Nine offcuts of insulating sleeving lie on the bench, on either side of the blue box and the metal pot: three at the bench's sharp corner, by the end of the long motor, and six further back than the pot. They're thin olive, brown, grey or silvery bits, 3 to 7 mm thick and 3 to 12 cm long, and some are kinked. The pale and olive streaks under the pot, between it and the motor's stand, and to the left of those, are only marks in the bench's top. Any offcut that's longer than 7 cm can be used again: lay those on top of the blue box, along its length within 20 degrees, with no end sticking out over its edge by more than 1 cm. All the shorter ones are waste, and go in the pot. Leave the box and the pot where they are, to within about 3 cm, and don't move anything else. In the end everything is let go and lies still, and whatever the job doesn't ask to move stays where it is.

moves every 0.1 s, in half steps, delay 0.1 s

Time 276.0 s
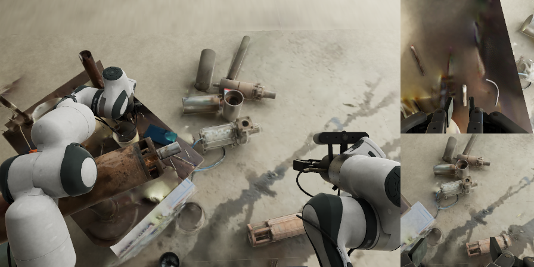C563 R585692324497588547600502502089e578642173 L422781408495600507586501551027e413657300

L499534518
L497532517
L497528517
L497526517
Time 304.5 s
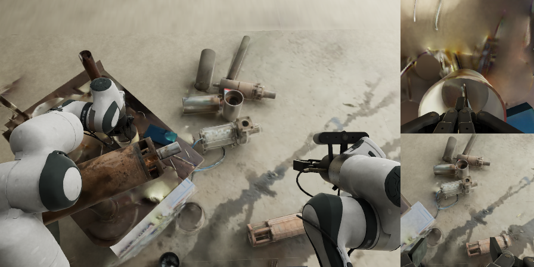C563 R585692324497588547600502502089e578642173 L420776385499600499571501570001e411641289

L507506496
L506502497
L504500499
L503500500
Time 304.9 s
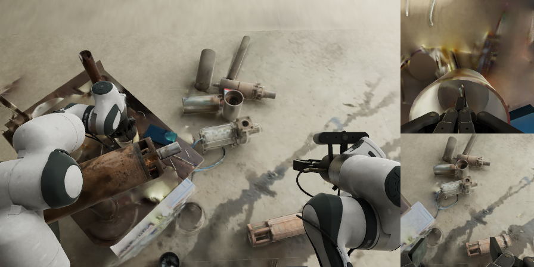C563 R585692324497588547600502502089e578642173 L421780385500600499571501570001e411643290

L503498500
L501494501
L501488501
L501484501
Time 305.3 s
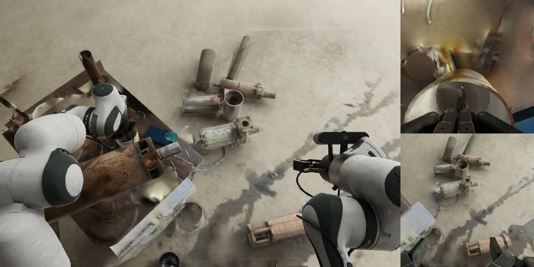C563 R585692324497588547600502502089e578642173 L421782385500600499571501570001e411644291

L501482501
L501482501
L503482500
L503484497
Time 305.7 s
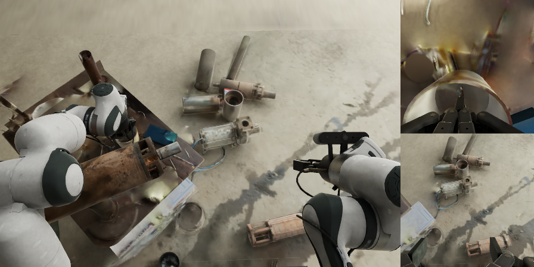C563 R585692324497588547600502502089e578642173 L421781386500600500572500570001e411643291

L500486494
L498490493
L498494490
L500498489
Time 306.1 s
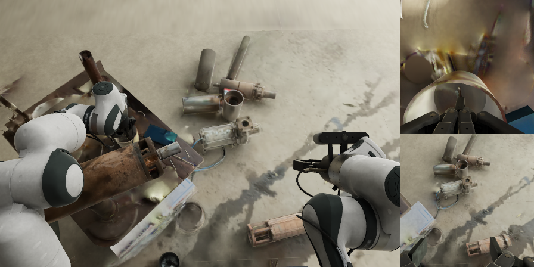C563 R585692324497588547600502502089e578642173 L421779386500600501572500569001e411643291

L500500489
L500500492
L500500494
hold
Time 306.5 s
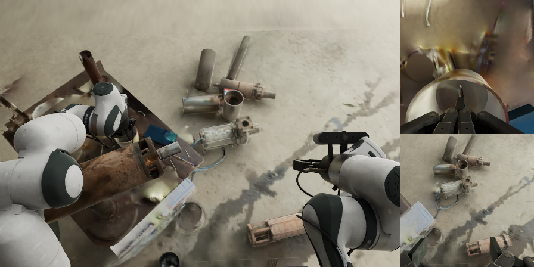C563 R585692324497588547600502502089e578642173 L421779385500600500573500569001e411642290

hold
hold
hold
L499500499500500500514
L500500500500500500514
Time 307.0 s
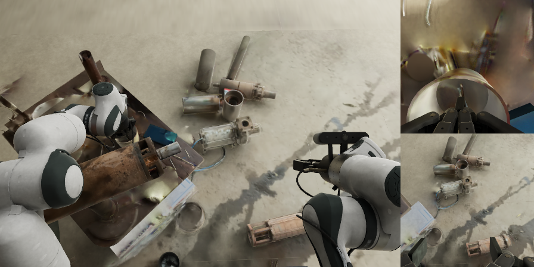C563 R585692324497588547600502502089e578642173 L421779385500600500573500569004e411642290

L500478500500500500510
L500456500
L500414500
L503382500500504500500
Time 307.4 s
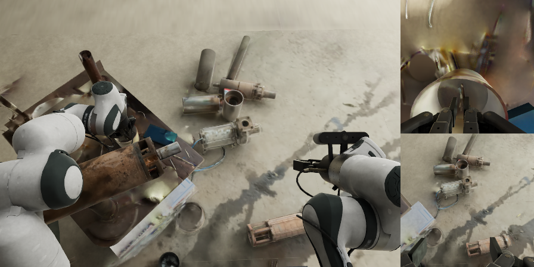C563 R585692324497588547600502502089e578642173 L420773386499600500573501569014e412639287

L520378528504512501500
L533388557507520504500
L546430578507522504510
L550470593507522504510
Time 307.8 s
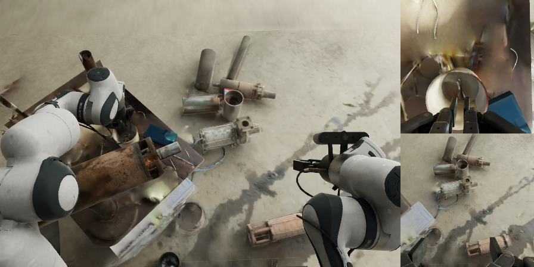C563 R585692324497588547600502502089e578642173 L423757390498600504577499564017e414635284

L544502593506520506507
L541532598506520506500
L540552603506520506500
L531554591504516504500
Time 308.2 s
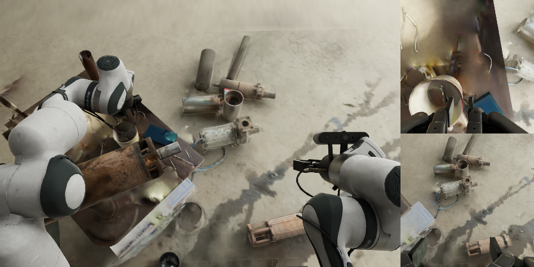C563 R585692324497588547600502502089e578642173 L430756402496600508584499555024e416640288

L527570584504516504500
L522582580506518506500
L512568565506514506500
L514574563507514504500
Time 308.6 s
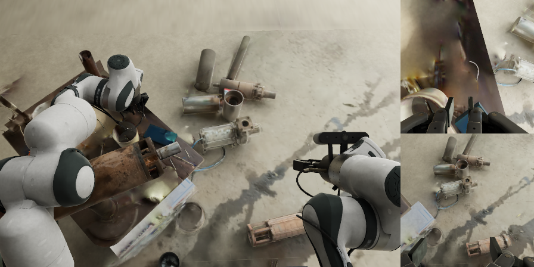C563 R585692324497588547600502502089e578642173 L433764408495599509588500548024e417648295

L515578562510514504500
L515582562511516505500
L515586559511516505500
L512566548510512504500
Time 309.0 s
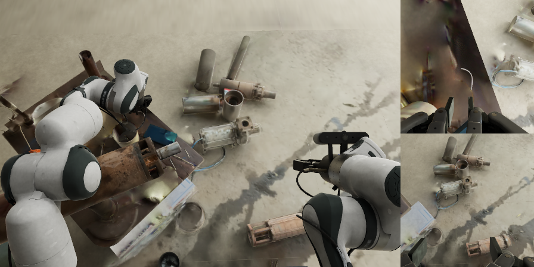C563 R585692324497588547600502502089e578642173 L435773412494599512591500542024e418654299

L509562542509508503500
L506556540507506501500
L505546535506504503500
L505546532506502503500
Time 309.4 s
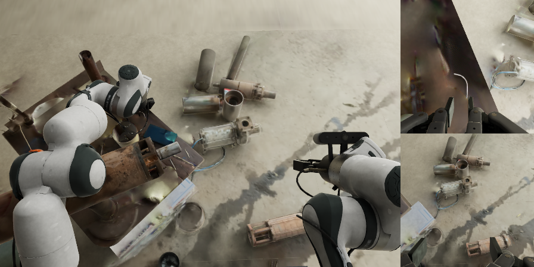C563 R585692324497588547600502502089e578642173 L435778414494599513592500540024e418658301

L505544530506502503500
L506540528506502503500
L505538527506502503500
L505538527
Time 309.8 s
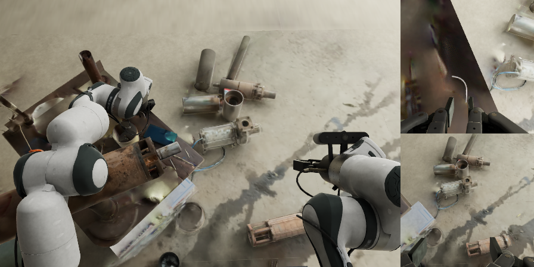C563 R585692324497588547600502502089e578642173 L435781414494599513592501539024e418660303

L505536527
L505534524
L505532524
L505530524
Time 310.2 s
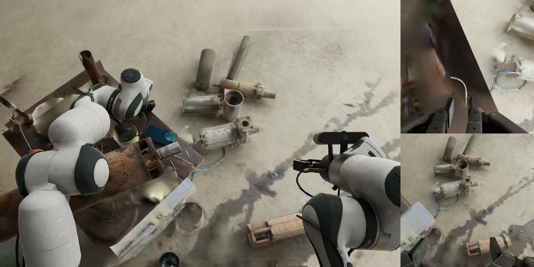C563 R585692324497588547600502502089e578642173 L435784415494599513592501539024e418662303

L505528524
L505528524
L505528524
L505528524
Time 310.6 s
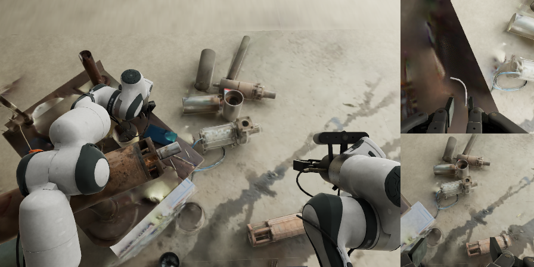C563 R585692324497588547600502502089e578642173 L435785415494599513592501539024e418662303

L505526524
L505524524
L505522524
L505522524
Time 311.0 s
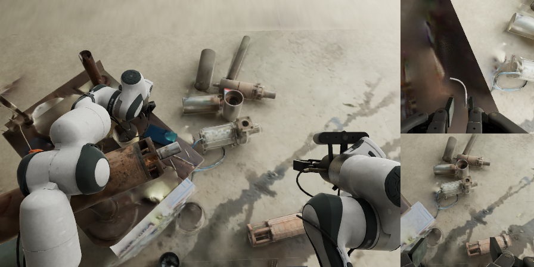C563 R585692324497588547600502502089e578642173 L435785415493599514592501539024e419663304

L506520520
L506516514
L503508508
L500506503
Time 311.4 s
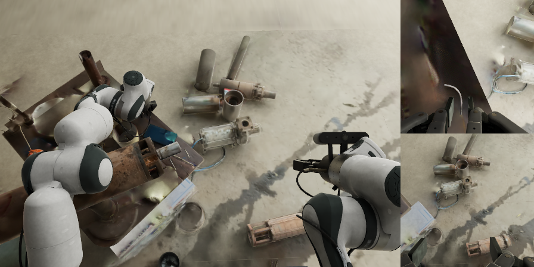C563 R585692324497588547600502502089e578642173 L436787418493598516592501538024e420665305

L497506497
L497506494
L497506494
L497506494
L497506494499498499476
